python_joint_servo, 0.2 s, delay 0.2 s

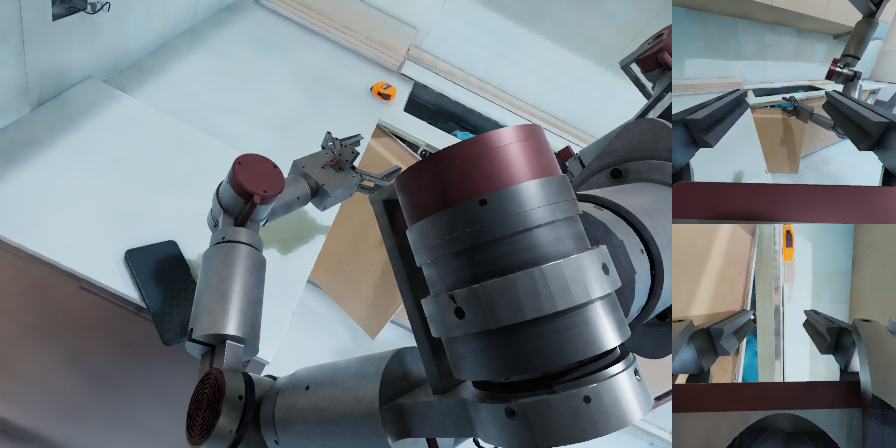R joints 109 -97 -144 -43 -65 105 35, 328 -471 -31, 69 -72 2, -1 1 100, 59. L joints 65 85 -60 -80 -102 46 79, 318 -28 156, 0 -100 -2, -100 0 2, 81. Camera 42 669 621, 28 -69 -66, -70 -62 35
right.servo_j([1.910, -1.684, -2.514, -0.743, -1.126, 1.831, 0.603])
right.gripper.move(0.059)
left.servo_j([1.132, 1.481, -1.053, -1.390, -1.777, 0.796, 1.378])
left.gripper.move(0.081)

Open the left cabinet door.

right.servo_j([1.904, -1.684, -2.519, -0.754, -1.128, 1.829, 0.605])
right.gripper.move(0.060)
left.gripper.move(0.083)
